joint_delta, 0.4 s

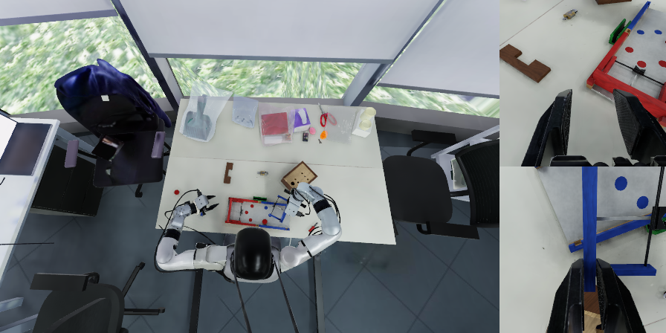R joints -100 -76 98 7 18 -45 78, 238 -173 109, -17 14 -98, 40 91 6, 10. L joints 18 85 4 -8 -57 -6 -50, 236 190 96, 42 -77 -47, -88 -48 1, 37. Camera 70 26 1122, 32 0 -95, 5 -100 1

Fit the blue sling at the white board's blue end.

R546596515598490328547490 L500500500500500500500501
